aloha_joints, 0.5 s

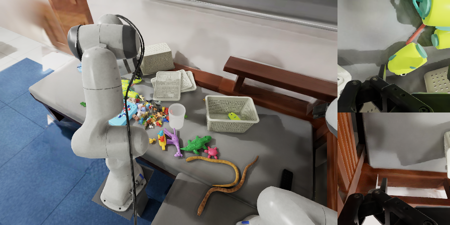R joints -5 -62 -6 -161 -4 126 -9, 347 -361 374, 46 -1 -89, -1 100 -1, 88. L joints 24 30 2 -118 -19 167 39, 601 617 62, 33 12 -94, -8 99 9, 88. Camera -200 5 859, 58 25 -77, 39 -92 0
[0.414, 0.518, 0.039, -2.053, -0.333, 2.916, 0.675, 1.00, -0.085, -1.088, -0.111, -2.811, -0.063, 2.206, -0.158, 1.00]

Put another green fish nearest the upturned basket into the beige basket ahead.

[0.747, 0.536, -0.279, -2.108, -0.335, 2.998, 1.237, 1.00, -0.085, -1.088, -0.111, -2.811, -0.063, 2.206, -0.158, 1.00]
